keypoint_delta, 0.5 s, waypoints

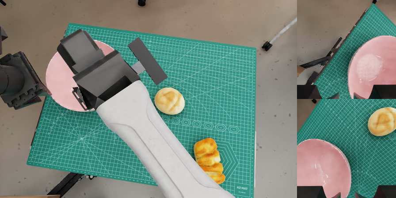R -106 549 184, -1 94 35, 59 29 -75, 28. L -252 569 201, 5 92 39, 86 -24 45, 28. Camera 690, 0 95 32, 100 0 0

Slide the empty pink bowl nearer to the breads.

R498514499508508485503501491 L500500500496501498504499502
